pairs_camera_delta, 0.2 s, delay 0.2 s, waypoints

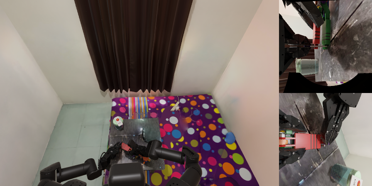R -109 493 1270, -64 22 74, 45 -68 59, 48. L -174 450 1261, 38 -28 88, -91 -29 30, 6. Camera 1335, 2 -65 -76

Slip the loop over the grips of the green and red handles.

R: position x=-2 y=-5 z=-2 rotation rx=+0.4 ry=-0.2 rz=+0.3 grip=-44 | L: position x=-1 y=-2 z=+1 rotation rx=+0.2 ry=+0.4 rz=-0.2 grip=-6
